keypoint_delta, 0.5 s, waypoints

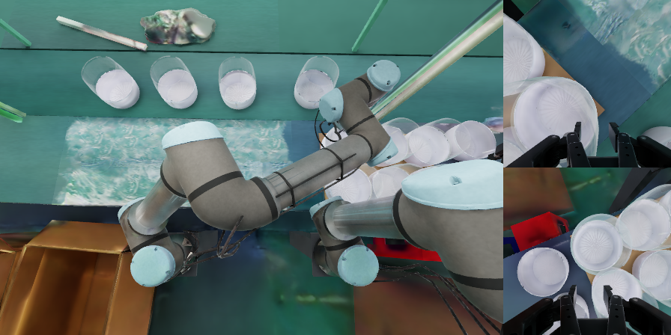R 762 642 172, 0 100 0, -92 0 39, 44. L 323 773 342, -1 100 0, -71 0 71, 44. Camera 910, 0 97 23, 100 0 0

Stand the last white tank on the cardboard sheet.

R500500500496500502504500498 L500420500503500497497501504
